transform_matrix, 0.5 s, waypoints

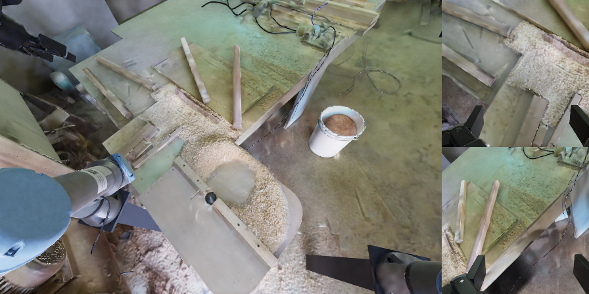R 483 -441 444, 64 50 -58, 29 -86 -41, 87. L 373 589 426, 48 -1 -88, 1 -100 2, 87. Camera -21 -56 716, 47 21 -86, 22 -97 -11
right matrix: 0.710 0.294 0.640 0.483 -0.093 -0.862 0.499 -0.441 0.698 -0.414 -0.585 0.444; gripper: 0.087
left matrix: 0.878 0.013 0.479 0.373 0.023 -1.000 -0.013 0.589 0.479 0.022 -0.878 0.426; gripper: 0.087

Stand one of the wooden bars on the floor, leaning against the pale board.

right matrix: 0.592 0.530 0.607 0.488 -0.124 -0.684 0.719 -0.379 0.796 -0.501 -0.339 0.461
